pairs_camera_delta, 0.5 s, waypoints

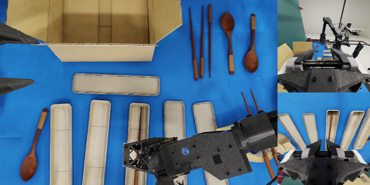R 37 142 584, -8 23 97, -100 -5 -7, 15. L -174 -50 399, 100 3 3, -2 97 -25, 61. Camera 681, 2 -21 -98

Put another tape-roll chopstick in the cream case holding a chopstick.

R: position x=+201 y=-37 z=-36 rotation rx=-1.6 ry=-6.8 rz=-11.8 grip=+1 | L: position x=+0 y=+0 z=+0 rotation rx=-0.1 ry=+0.0 rz=+0.0
